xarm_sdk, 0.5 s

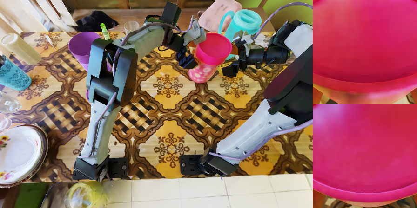R 396 -295 143, 39 74 -54, 88 -47 -1, 94. L 428 -195 137, -12 -90 -43, -99 12 2, 94. Camera 30 3 574, 37 -4 -93, -4 -100 2
right.set_servo_cartesian([396.1, -294.5, 143.0, -179.1, -57.2, 61.0])
right.set_gripper_position(850)
left.set_servo_cartesian([428.1, -195.3, 137.2, 177.5, -64.6, -94.8])
left.set_gripper_position(850)

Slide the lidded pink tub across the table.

right.set_servo_cartesian([353.1, -227.5, 155.7, -178.8, -60.1, 63.1])
left.set_servo_cartesian([360.7, -157.9, 158.6, 183.9, -67.2, -103.2])
